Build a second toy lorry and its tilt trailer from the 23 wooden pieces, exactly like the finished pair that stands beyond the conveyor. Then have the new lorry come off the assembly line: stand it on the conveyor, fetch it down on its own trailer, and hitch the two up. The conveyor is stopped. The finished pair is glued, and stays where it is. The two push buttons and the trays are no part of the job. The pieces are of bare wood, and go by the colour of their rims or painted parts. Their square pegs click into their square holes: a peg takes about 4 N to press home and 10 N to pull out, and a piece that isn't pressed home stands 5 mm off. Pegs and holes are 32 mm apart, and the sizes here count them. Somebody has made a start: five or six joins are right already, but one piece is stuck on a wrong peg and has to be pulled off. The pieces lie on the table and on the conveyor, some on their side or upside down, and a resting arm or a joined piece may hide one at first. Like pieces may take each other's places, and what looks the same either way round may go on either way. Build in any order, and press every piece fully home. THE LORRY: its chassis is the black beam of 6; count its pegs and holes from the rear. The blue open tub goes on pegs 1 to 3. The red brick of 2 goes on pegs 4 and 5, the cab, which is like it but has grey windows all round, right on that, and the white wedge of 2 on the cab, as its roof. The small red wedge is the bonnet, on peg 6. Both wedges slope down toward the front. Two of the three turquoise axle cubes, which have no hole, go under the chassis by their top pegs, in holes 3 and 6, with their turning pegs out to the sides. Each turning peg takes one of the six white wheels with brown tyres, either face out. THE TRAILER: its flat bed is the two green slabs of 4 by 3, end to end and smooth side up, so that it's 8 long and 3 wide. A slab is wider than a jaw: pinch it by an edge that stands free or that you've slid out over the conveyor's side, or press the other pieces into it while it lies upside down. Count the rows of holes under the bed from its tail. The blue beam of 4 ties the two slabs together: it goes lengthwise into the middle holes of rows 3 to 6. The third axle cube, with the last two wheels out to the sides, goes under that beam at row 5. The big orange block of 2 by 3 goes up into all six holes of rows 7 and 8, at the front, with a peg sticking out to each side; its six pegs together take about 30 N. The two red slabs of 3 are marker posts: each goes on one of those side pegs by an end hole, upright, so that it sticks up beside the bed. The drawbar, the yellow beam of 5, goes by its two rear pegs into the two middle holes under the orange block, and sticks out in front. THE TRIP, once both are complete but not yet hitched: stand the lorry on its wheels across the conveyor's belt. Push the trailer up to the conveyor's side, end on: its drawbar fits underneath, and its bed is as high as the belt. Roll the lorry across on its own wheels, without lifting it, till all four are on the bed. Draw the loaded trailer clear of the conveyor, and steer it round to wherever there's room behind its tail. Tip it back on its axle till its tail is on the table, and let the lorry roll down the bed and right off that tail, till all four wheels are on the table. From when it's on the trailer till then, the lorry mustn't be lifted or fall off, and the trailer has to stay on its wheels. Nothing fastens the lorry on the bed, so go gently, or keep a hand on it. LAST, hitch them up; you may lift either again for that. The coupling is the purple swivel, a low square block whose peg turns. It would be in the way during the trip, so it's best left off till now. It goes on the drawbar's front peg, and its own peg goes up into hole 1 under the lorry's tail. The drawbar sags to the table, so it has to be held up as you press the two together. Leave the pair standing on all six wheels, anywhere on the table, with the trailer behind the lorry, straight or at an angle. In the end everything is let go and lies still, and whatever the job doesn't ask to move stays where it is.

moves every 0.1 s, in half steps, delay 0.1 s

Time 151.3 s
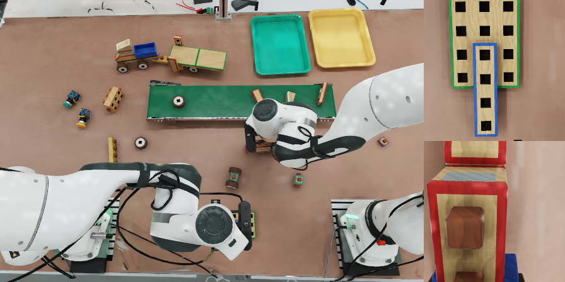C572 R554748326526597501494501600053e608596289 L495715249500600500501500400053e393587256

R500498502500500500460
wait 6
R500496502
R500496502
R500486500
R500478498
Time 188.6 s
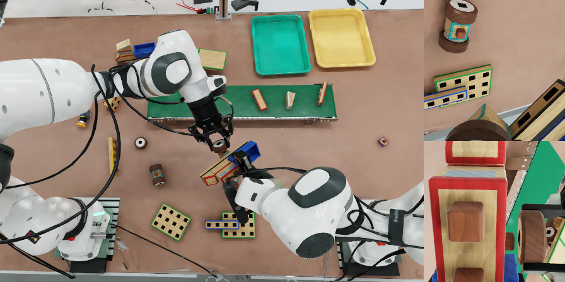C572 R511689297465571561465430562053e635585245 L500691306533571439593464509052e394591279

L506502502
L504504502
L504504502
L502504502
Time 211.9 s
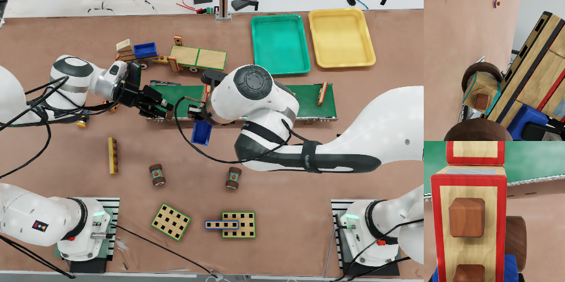C572 R485685328468593519593535489053e610589269 L460687335590529468535407514051e375586273

L540514501476490504490
L552516503470486504490
L558520505468484502490
L562526507468484502490
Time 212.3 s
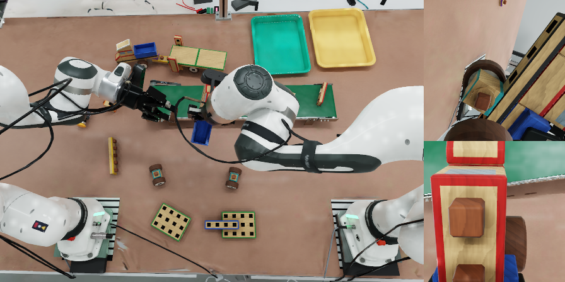C572 R485685328468593519593535489053e610589269 L464688333590528468537411527051e376586273

L556528511472486502490
L552530513476488502490
L544526517482492500490
L540522519488492498490
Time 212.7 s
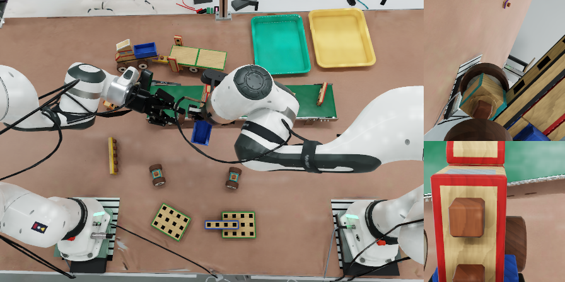C572 R485685328468593519593535489053e610589269 L469690332591527468538415537051e378586274

L536518522492494498490
L534516524494494498490
L532514524494494498490
L532512524494494496490
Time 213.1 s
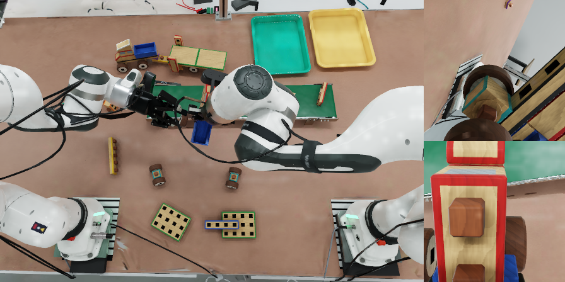C572 R485685328468593519593535489053e610589269 L471691331591527469538416538051e379586275

L530512524494494496490
L528512524494496498490
L526512524494496498490
L526512526494496498490
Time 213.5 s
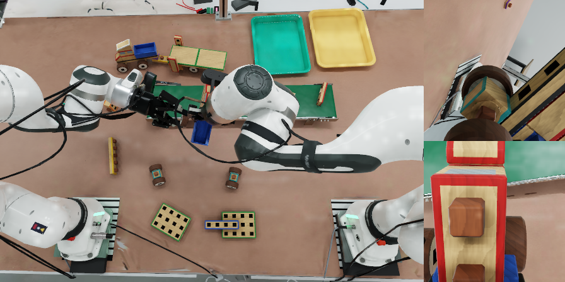C572 R485685328468593519593535489053e610589269 L471691331591526469538416538051e379587276

L524512526494496498490
L522514522496496498490
L516514516
L508510508
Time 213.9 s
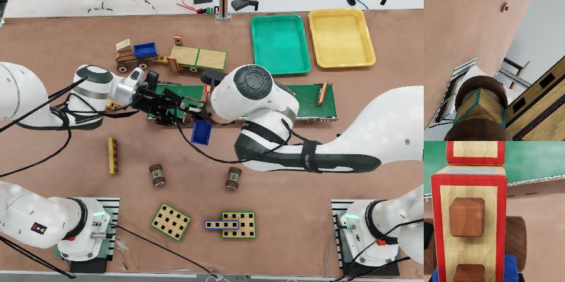C572 R485685328468593519593535489053e610589269 L474692333592525470536416540051e380587278

L502504504
hold
L496494498
L496494496
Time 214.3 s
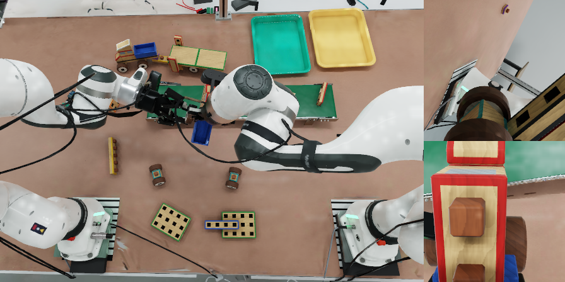C572 R485685328468593519593534489053e610589269 L475693335592525470536417541051e381588280

L496494496
L496494496
L496494496
L496494496
L496494496
L496494496
L496494496
L496496496
L494498494
L494502494
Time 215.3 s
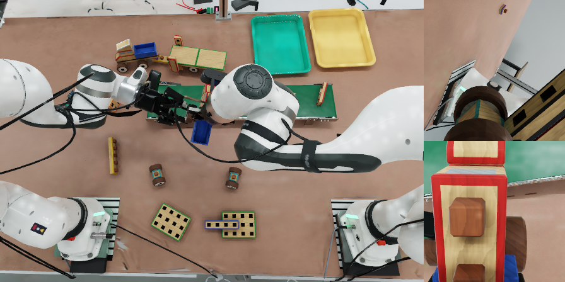C572 R485685328468593519593534489053e610589269 L475692335592525470536416541051e381588280

L496502496
hold
hold
hold
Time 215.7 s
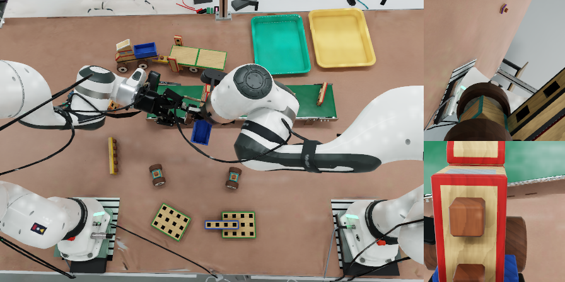C572 R485685328468593519593534489053e610589269 L474692334592525470536416541051e381588279

hold
L504500502
L510502502
L514502500
L518504498
L518504496
L516506496
L512506498
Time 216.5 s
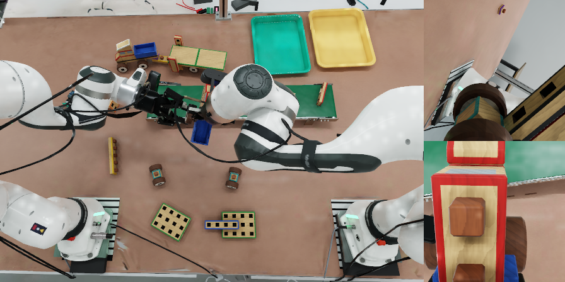C572 R485685328468593519593534489053e610589269 L475692334593524471535416541051e381588279

L512506498
L512506498
L512506498
L510504498
R496496502 L508502500
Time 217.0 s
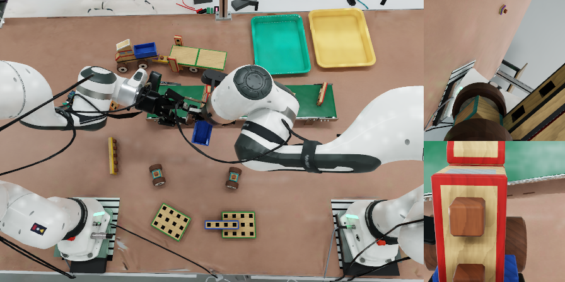C572 R486685328469593519593534489053e610589269 L476693334592525471536416541051e381588279

R494494502 L506502502
R494494502 L506502502
R494494502 L506502502
R494494502 L506502502
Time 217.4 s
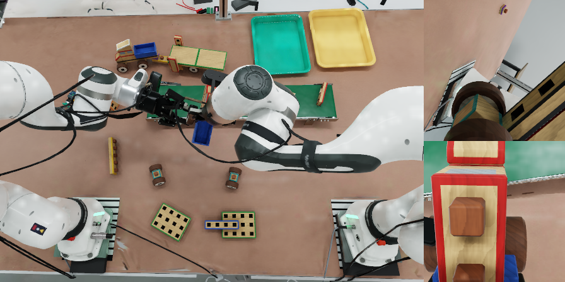C572 R486686328469593519593534489053e610589269 L476693334592525471536416541051e381588279

R494494502 L504502502
R494494502 L504502502
R492494502 L504504502
R492494500 L504504502
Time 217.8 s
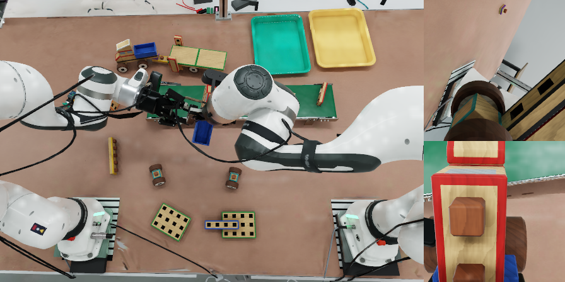C572 R486686328469593519593534489053e610589269 L476692334592525471536416541051e381588279

R492494500 L504504502
R492494500 L504504502
R492494500 L504504502
R492494500 L500504502
R492494500 L498502502
R492494500 L490500504
R492494500 L482496504
R492494500 L466492508504504500490
R492494500 L450486507510506498490
R494498498 L432480507522510496490
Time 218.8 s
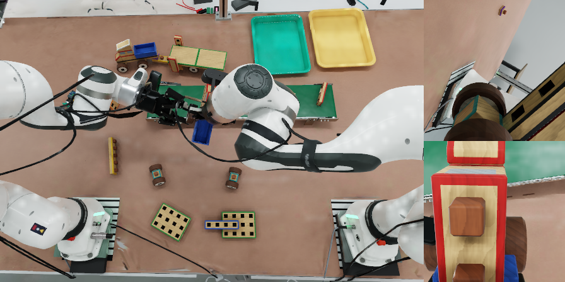C572 R486685328468593519593534489053e610589269 L476692335592525471535415540051e381588279

R498502496 L416474505530514494490
R504510496 L410470503534514496490
R514518498498500494490 L408464499534514494490
R518522500498500494490 L420462493526512496490
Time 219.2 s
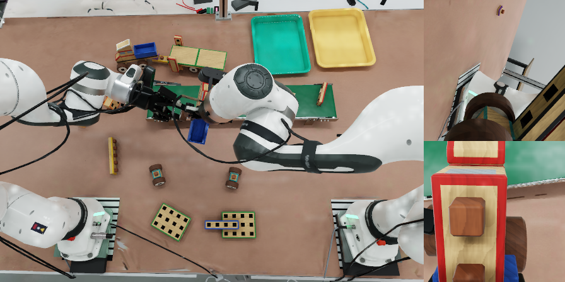C572 R483682328465592520592537490053e610589269 L469692337591527470535410526051e379587279

R518520502498500494490 L430466489520510496490
R518514502 L444474483512508498490
R516508502 L454480481506506500490
R512502500 L458484479
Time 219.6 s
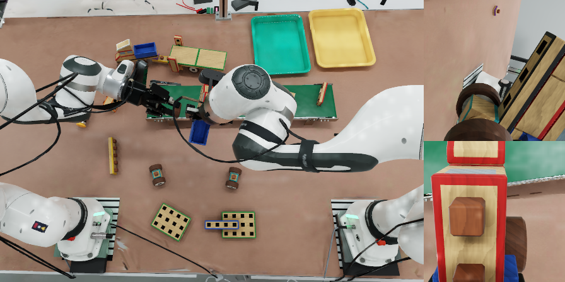C572 R484685328467593519593535489053e609589270 L465689339591529470534407516051e377587277

R508498498 L458484479
R506496498 L458484479
R506496498 L458484479
R506496498 L462486483
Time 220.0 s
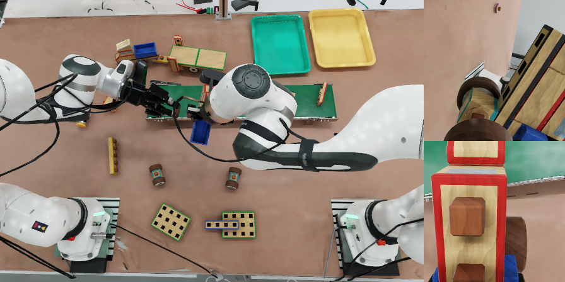C572 R484686328468593519593534489053e609589270 L464689338590529469535407515051e377586276

R506494498 L472490486
R504494498 L486494488
R504494498 L496498492
R504494498 L502502496
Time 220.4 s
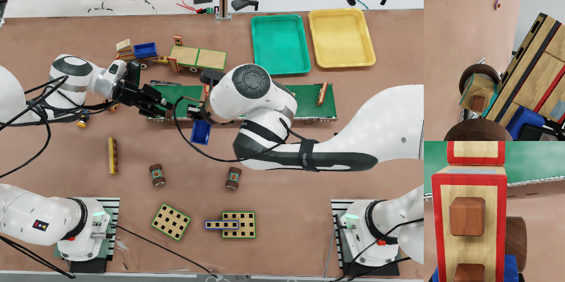C572 R484685328468593519593534490053e609589270 L459687336590529469535407514051e375586273

R504496498 L504504502
R504498498 L506504504
L506504504
L506504504
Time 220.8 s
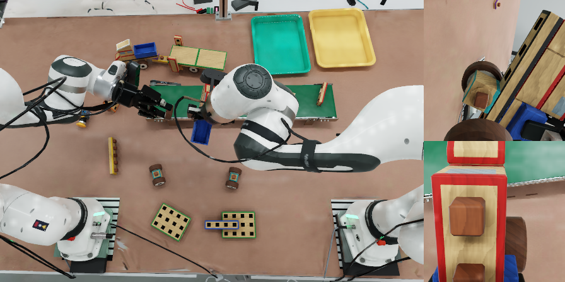C572 R485685328468593519593534490053e610589270 L459687336590529469535407514051e375585272

L506504504
L506504504
L506504504
L504504504
L504504506
L504504506
L504504506
L508506506
L510506504496498500490
L520510502490496502490
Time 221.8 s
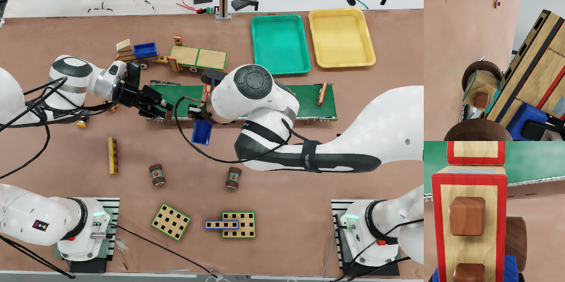C572 R485685328468593519593534490053e610589269 L459687335590529468535407514051e375585273

L528512502486492502490
L540514503480490502490
L550516505476486502490
L552518505474486502490
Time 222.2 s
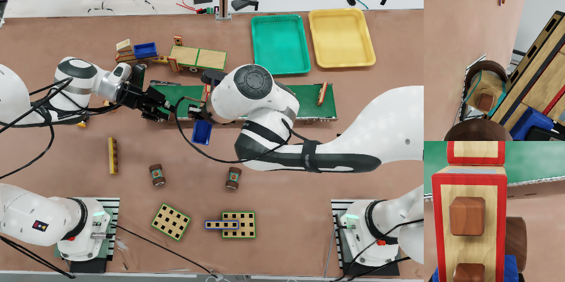C572 R485685328468593519593534490053e610589269 L462689334590528467536409521051e376586274

L552518507474486502490
L546516509478486502490
L540512511484488502490
L532508510490490500490
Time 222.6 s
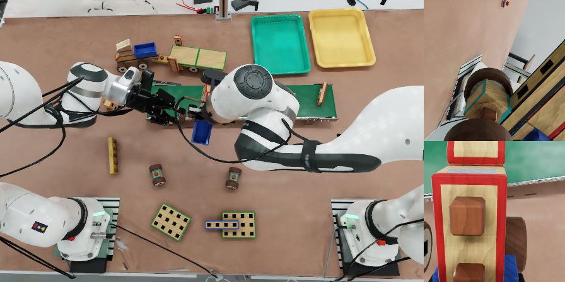C572 R485685328468593519593534490053e610589269 L469692333591526468537413533051e379587277

L528504510494492500490
L522502512496492498490
L520502512496492498490
L516502512498492498490
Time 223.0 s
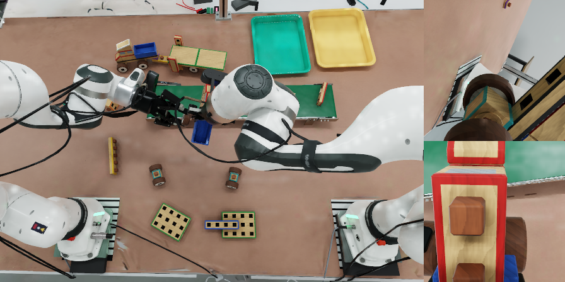C572 R485685328468593519593534490053e610589269 L472693333591526468537415536051e380588279

L514502512498494498490
L510500512498494498490
L510498512500494498490
L508498512500494498490
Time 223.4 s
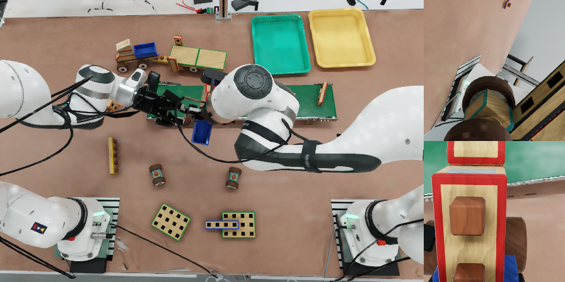C572 R485685328468593519593534490053e610589269 L473693333591526468537415537051e381588279

L508498512500494498490
L506498508
L504500506
hold
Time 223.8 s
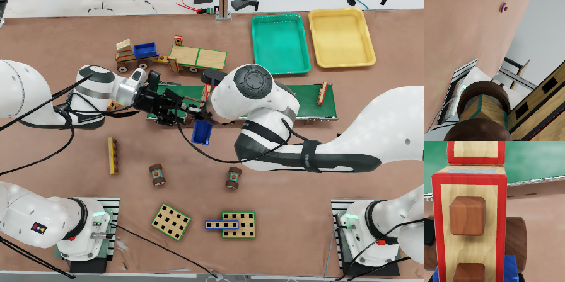C572 R485685328468593519593534490053e610589269 L474693334592525470536415538051e381588279

hold
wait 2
L504502498500500500490
L508504496
L512504496
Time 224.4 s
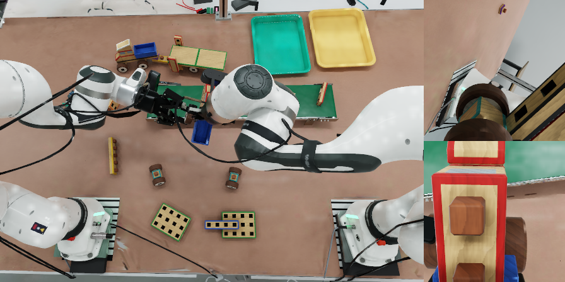C572 R485685328468593519593534490053e610589269 L475693334592525470535415538051e381588279

L514504494
L512502496
R496500500 L510502494
R496498500 L510502494
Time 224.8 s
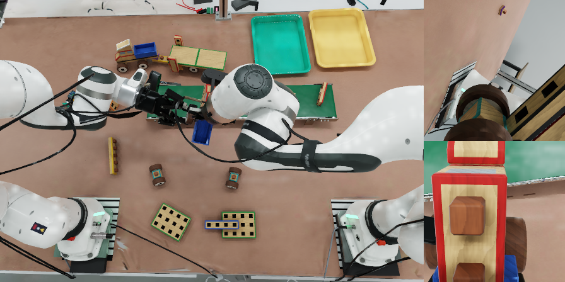C572 R486685328468593519593534489053e610589269 L475693334592525471535415539051e381588280

R496498500 L510502494
R496498500 L510502494
R496498500 L510502494
R494498500 L510502494
R494498500 L508500494
R494496500 L508500496
R492494500 L506500498
R492492500
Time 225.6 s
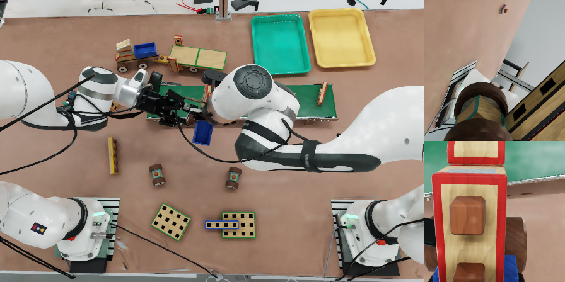C572 R486686328469593519594533489053e610589269 L476693334592525470536415539051e381588280

R492492500
R492492500
R492492500
R492492500
R492492500
R492492500
R492492500
R492492500
R492492500
R492492500 L500498500
R492492500 L498498500
R492492500 L490496502
R492492500 L480492504
R492492500 L466486506506502500490
R492494500 L450480507512504498490
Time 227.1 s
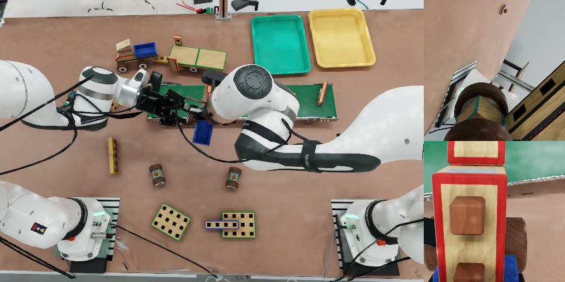C572 R486686328469593519594534489053e610589269 L476693334592525471535415539051e381588280

R494494500 L432474507522508496490
R496498498 L416466505530512496490
R502504498 L408462503532514496490
R512514498498502494490 L408458501532514496490
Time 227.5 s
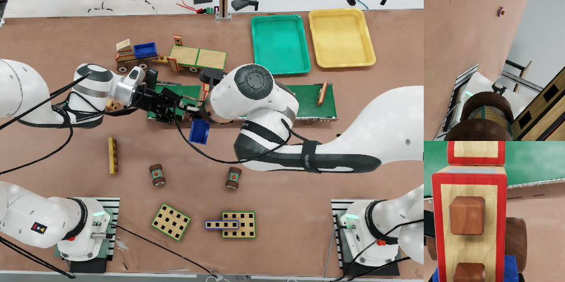C572 R483683328465592520592537491053e610589269 L471693336592526471535411529051e380588279

R520522502496502494490 L418460497526512496490
R520522502496502492490 L430464493520510498490
R518516504498502494490 L444472487512508498490
R516508504 L452478483508506500490
